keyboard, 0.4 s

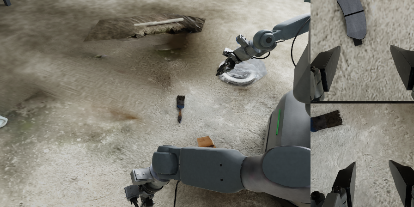R 354 808 1027, -54 82 20, 34 0 94, 40. L -73 884 317, -37 92 -12, -31 -1 95, 58. Camera 993, 0 72 70, 100 0 0

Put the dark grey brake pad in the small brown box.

L> a45 f30 s28 q12 z4
